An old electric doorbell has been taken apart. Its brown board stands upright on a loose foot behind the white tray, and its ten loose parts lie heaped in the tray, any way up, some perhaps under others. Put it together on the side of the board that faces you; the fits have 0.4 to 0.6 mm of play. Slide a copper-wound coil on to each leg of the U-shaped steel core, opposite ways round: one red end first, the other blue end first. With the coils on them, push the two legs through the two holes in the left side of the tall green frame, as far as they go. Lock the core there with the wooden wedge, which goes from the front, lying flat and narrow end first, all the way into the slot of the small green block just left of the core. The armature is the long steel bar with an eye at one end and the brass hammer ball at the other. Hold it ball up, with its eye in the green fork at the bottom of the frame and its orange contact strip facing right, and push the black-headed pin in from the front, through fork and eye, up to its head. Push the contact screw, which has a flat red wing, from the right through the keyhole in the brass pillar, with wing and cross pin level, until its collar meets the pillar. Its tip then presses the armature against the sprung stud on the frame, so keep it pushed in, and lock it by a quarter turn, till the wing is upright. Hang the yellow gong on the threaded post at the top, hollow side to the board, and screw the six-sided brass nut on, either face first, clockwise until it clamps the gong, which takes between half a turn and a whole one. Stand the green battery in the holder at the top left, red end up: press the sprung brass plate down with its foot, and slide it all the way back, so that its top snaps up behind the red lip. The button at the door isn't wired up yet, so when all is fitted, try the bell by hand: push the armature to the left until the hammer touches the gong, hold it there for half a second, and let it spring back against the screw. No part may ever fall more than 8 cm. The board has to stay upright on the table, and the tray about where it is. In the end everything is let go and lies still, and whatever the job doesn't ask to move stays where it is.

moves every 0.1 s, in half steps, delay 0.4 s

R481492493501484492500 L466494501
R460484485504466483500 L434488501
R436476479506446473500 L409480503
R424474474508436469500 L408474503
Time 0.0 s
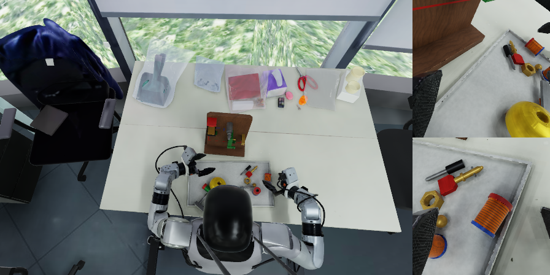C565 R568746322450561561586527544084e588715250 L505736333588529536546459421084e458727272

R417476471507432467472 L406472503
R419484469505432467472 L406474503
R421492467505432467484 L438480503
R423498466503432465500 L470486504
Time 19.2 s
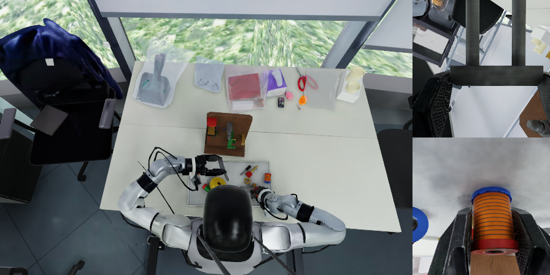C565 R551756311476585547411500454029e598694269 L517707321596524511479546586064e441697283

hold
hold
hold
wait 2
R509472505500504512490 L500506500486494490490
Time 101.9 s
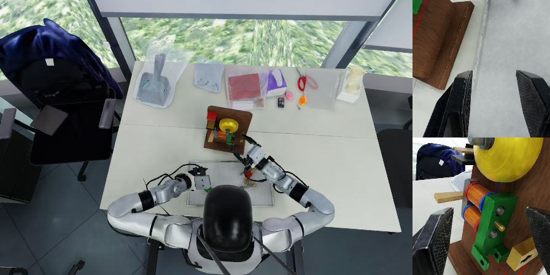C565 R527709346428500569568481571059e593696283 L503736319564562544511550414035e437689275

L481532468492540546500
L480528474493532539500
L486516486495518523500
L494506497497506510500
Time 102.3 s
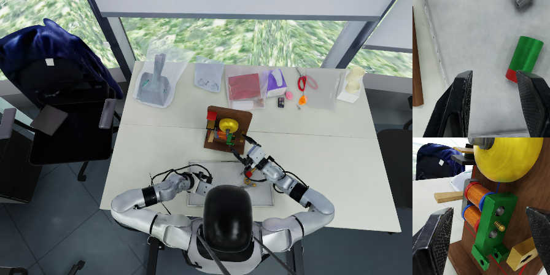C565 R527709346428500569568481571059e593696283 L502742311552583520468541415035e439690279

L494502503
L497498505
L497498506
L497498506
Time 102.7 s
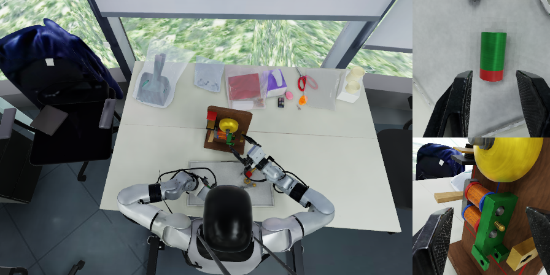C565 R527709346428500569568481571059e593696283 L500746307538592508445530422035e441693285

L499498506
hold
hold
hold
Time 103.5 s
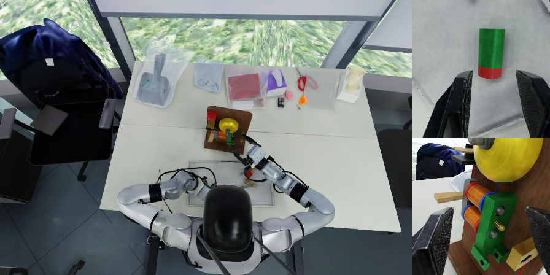C565 R527709346428500569568481571059e593696283 L499746307537593508445529421035e441693285

L506520501499504496500
L515538504497508494500
L517548504497508494500
L515546504499506496500
L510540503
L510534503
L506522501
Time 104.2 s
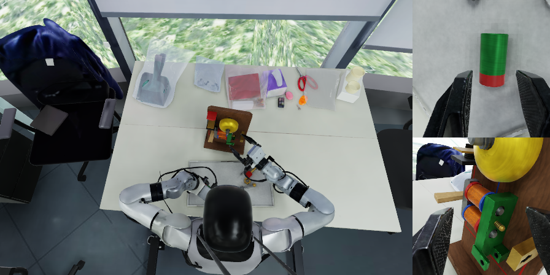C565 R527709346428500569568481571059e593696283 L501749308540592506445529422035e442695286

L500512498
L497508496500500502477
L497508496500500502477
L498506498500500502486
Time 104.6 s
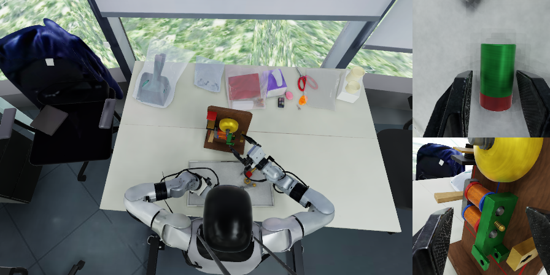C565 R527709346428500569568481571059e593696283 L504755308541591505444530423035e444699287

L497506496500500502487
L497506496500500502487
L497486496
L497466496
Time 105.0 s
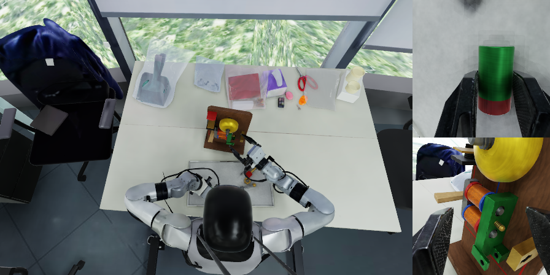C565 R527709346428500569568481571059e593696283 L504756309541591506443531423026e445700287

L499448494
L505438495
L503460495
L503480495
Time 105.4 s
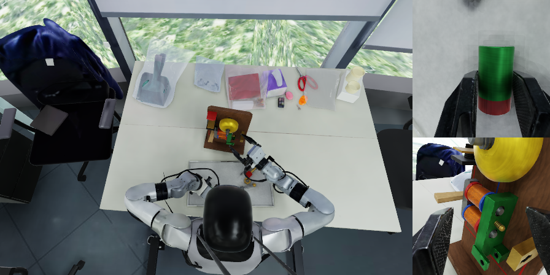C565 R527709346428500569568481571059e593696283 L503755309540591507443530423026e444699288

L503494495
L502496498
L502496498
L502496498
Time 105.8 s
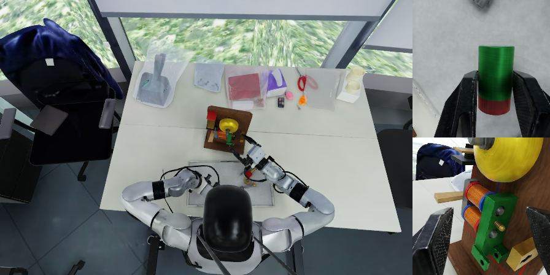C565 R527709346428500569568481571059e593696283 L503747309540591506443530423026e443695288

L502496498
hold
hold
hold
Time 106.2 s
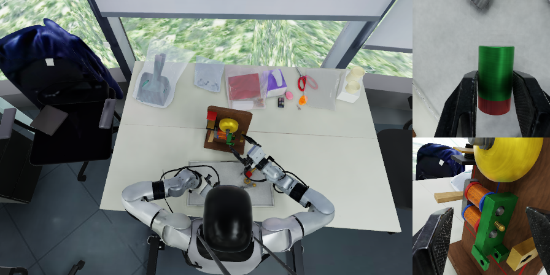C565 R527709346428500569568481571059e593696283 L503747308540591506444530423026e443695287

hold
R497500494513512506500 L500472514514512500490
R494498487526526514500 L500446528528524500490
R493498477535542519500 L502418544545536502490
R492496471535552521500 L503404552555544502490
R496498472517560522500 L504402556562546507490
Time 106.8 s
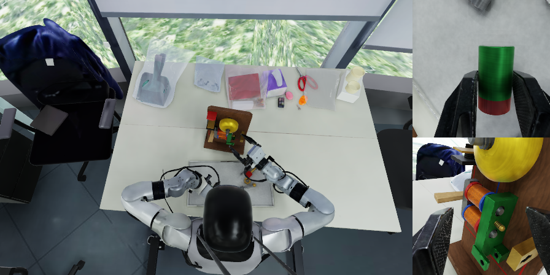C565 R527709347429499570569481570059e592698283 L503746309540591507443531424026e443694287

R499504476497564523500 L500406559562544511490
R503508481473558526500 L499412563563538517490
R504512485458548528500 L495414565566532521490
R507516491446534536500 L495418567566526525490
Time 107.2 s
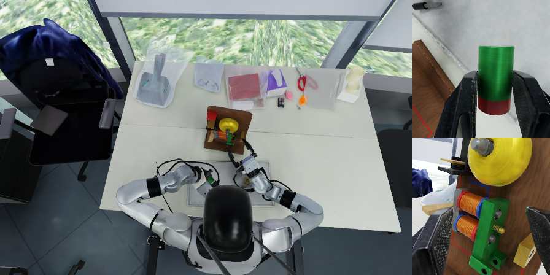C565 R526709344451478585587481545059e588708282 L504732316543588521429547448026e442688286

R503514495443524540500e444536502 L494420570567522529490
R500510498446510550500e453530496 L494424572567514531490
R498508500449500556500 L492426572569508533490
R494506503460488562500 L492430572570500535490
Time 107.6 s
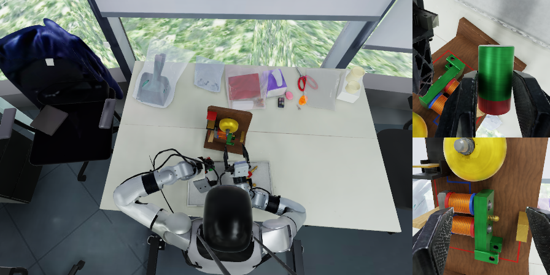C565 R526709341486487598599503514059e578719283 L504716326543580543415552488026e442682286

R486506500469482567500 L488434572570494535490
R482504501482478573500 L488444572568486535490
R478500501490476574500 L486448573568480535490e532520540
R476498501502474574500 L491466562554482525490e527522535
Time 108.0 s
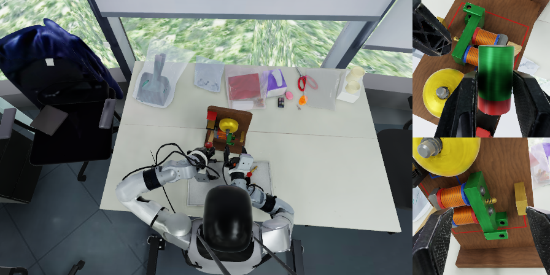C565 R527711342493515599594535501059e570724283 L504703336535564568407534516026e445680290

R476498501508474574500e489526435 L487480554539484517490
R476500501517476574500e479526434 L487492540521488507490
R474498500522478574500 L494502529510492503490
R473502498528480571500 L495500519506496499490
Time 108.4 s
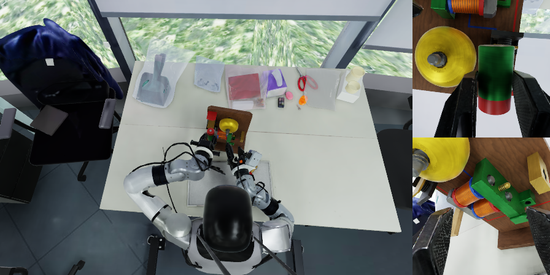C565 R525712343474519595570571505059e571726277 L505695347522540589402507521026e449681296

R471504496530480572500 L498496512
R475506495527482561500 L497494508
R475510493521484548500 L495494509
R481508491510490527500 L497494506
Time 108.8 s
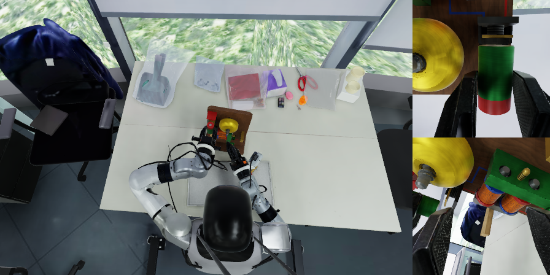C565 R521712344459494591531593521059e568730267 L504695352515531594401499517026e451684298

R482502488504492514500 L497494506
R484496488503494504500 L497496506
R482498488501494504500 L499498504
R482500488500494502500
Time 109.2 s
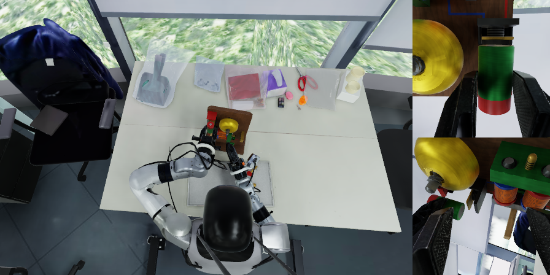C565 R519713345460466585497593536059e563732265 L504695353516530594401499517026e451684298

R482498488500494502500
R486498490
R491498493
R495498497
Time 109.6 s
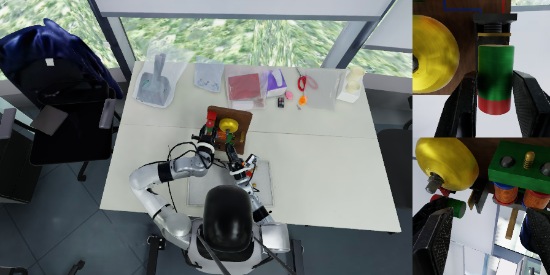C565 R519713345460463584495593538059e562732265 L503694354515529595401499516026e451684298

hold
hold
hold
L500506502498500498490
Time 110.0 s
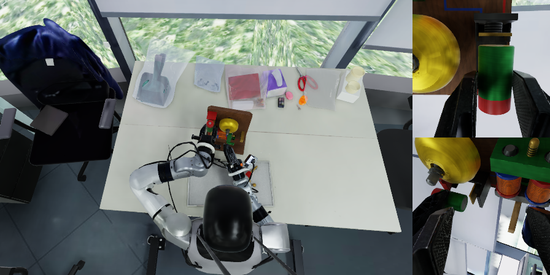C565 R518713344459463583493592537059e562732265 L503694354515529595401499516026e451684298

L501510504
L501510504
L500508502
L500510502
L500512500
L502516500
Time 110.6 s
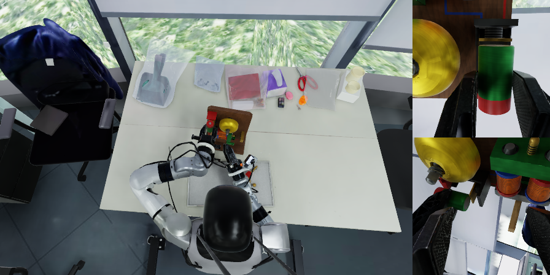C565 R517713344459463583493592537059e562732265 L503695354515530594401500516026e451685298

L502510498
L502506498
L500504498
L500504498
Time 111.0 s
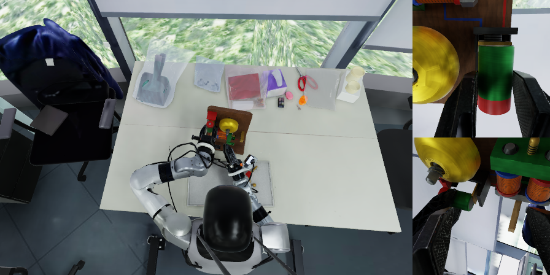C565 R517713344459463583493592537059e562732265 L503697355515529595401500515026e451686298

L500504498
L500504498
L500504498
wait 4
L500500502
L503500504498500502490
hold
hold
L501500506
L502500512
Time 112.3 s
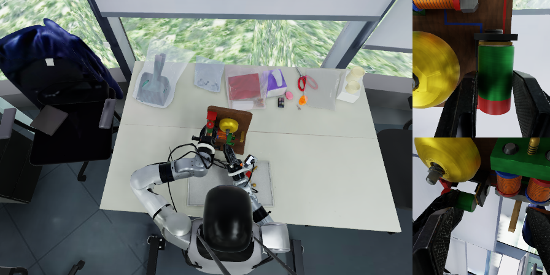C565 R517713344459463583493592537060e562732265 L503698354515529595401500515026e451686298

L504500514
L504498516
L504498516
L504498516
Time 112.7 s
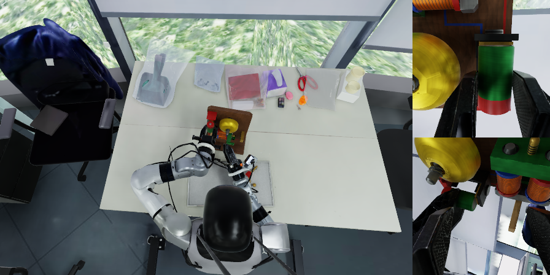C565 R517713344459463583493592537060e562732265 L504698355515530594401499515026e452686299

L501498510
L501498506
hold
hold
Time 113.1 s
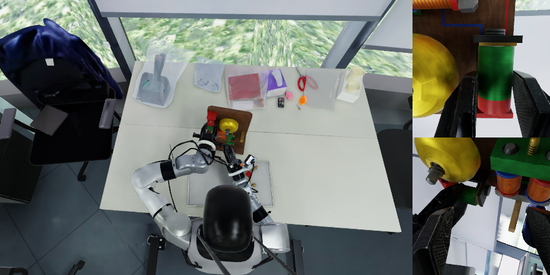C565 R517713344459463583493592537060e562732265 L504698357515530594401500515026e453686300

hold
L501498504
L501498506
L501498504
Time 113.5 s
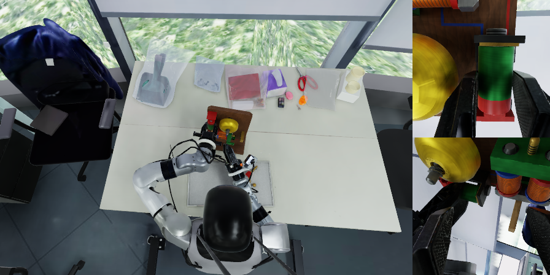C565 R517713344459463583493592537060e562732265 L504698358515530594401500516026e453686300

hold
L501498506
L502498512
L501498510
L502498512
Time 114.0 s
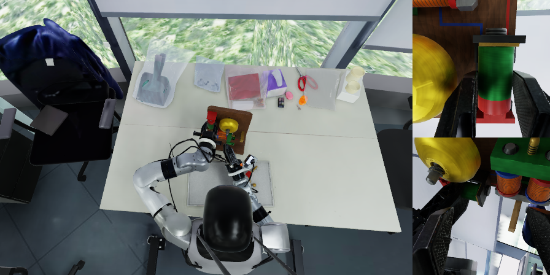C565 R517713344459463583493592537060e562732265 L504698359515530594401499515026e453686300

L502498514
L502498512
L501498506
hold
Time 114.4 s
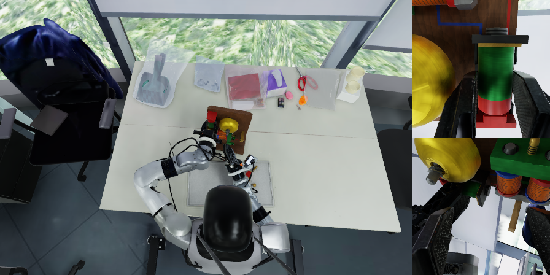C565 R517713344459463583493592537060e562732265 L504698360515530594401499515026e454686301

hold
hold
L500496502508500499490
L501496506514500500490
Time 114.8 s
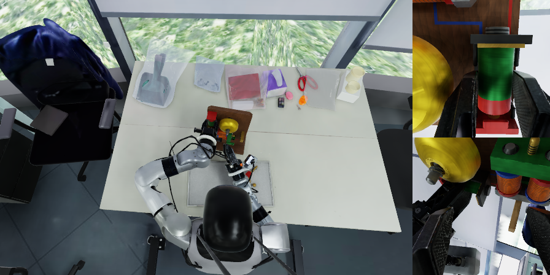C565 R517713344459463583493592537060e562732265 L505698362515530594401499515026e455686301

L501496504512500500490
L503496504508500499490
L504498499
L504498499
L504498499
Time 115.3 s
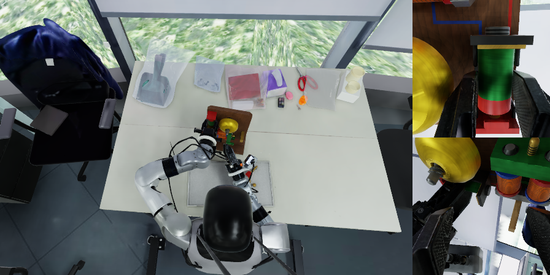C565 R517713344459463583493592537060e562732265 L504698362514526595401498515026e454687301

L504498499
L504498499
L504498499
L504498499
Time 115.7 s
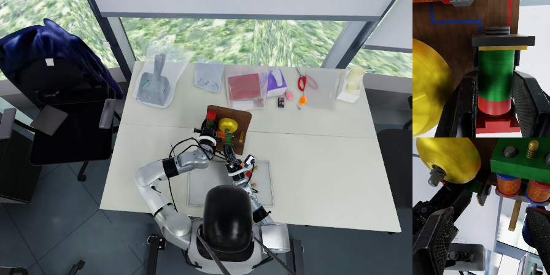C565 R517713344459463583493592537060e563732265 L504698363514524596401497515026e454687301

L504498499
L504498499
L504498499
L504498499
R519504493499500482500 L502494500
R540508486501500464500 L500490500
R561510477502498443500 L500490500502502498514
R571508474503498433500 L502490500502500498507
R577506473502498429500 L502490500
R581504474504500429500 L500490500
R583506476504500429500e574424465 L495486478
R586504478504500429500e562418465 L492482457
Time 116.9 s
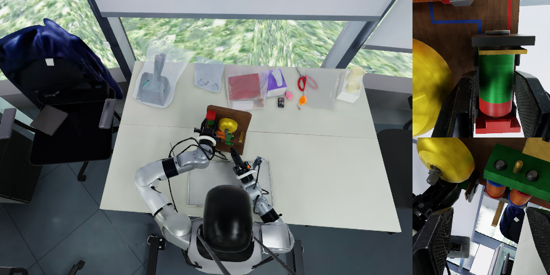C565 R525716341450475583515592537060e573728262 L504698363514525596401497516031e454687301

R588504480506500428500 L494480440
R592502481508500426500 L495486436
R592500481508500426500 L517500431484510504500
R593498483510500424500 L536516424471520510500
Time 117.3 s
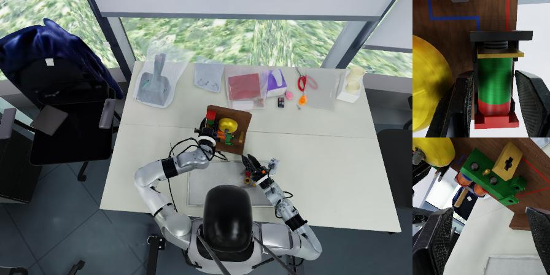C565 R539719335442500582553577537060e589715256 L504697361514523596401497515033e454687300

R593494485510498424500 L555542418454530521485
R595492489511498424500 L565564414445536524485
R584488494511498434500 L569584420441538526492
R570486498512498444500 L565600430439536527500
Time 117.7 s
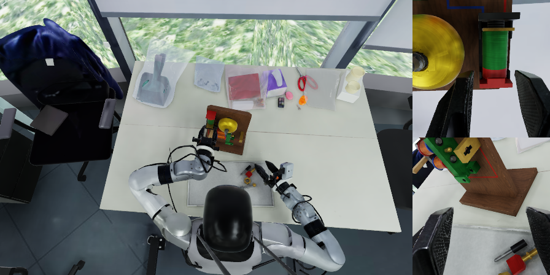C565 R554723329446527580580547538060e596699249 L504694351516526595402497518033e451684298

R545486504509500464500 L559612445441532528500
R527488508507500481500 L554616454445532528500
R516490510505502491500 L550616467449530525500
R515492508503502495500 L545616475453528525500
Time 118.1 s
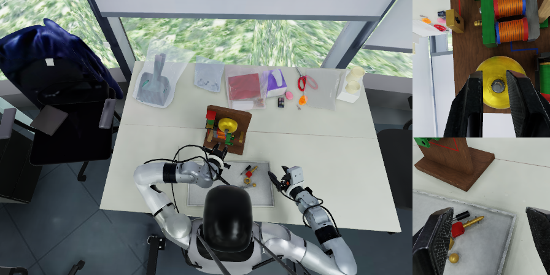C565 R568725324459545579591512540060e596688244 L517703336531555578409493541019e457681302

R515492508503504495500 L542624486455524523500
R515492508503504495500 L540628496457524522500
R513494506 L527608506468518519500
R509498505 L516588510476514516500
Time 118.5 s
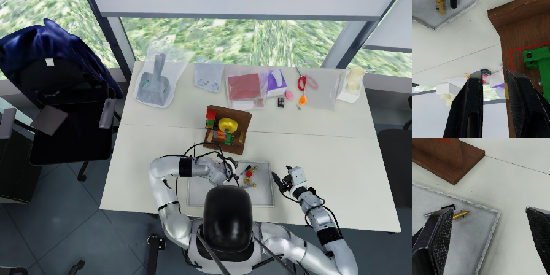C565 R571724324462547580591503542060e596687243 L529722328535580549421496562019e467684308

R504500501 L501550508485506510500
R502500502 L495524507493502507500
L492508501
L498502498
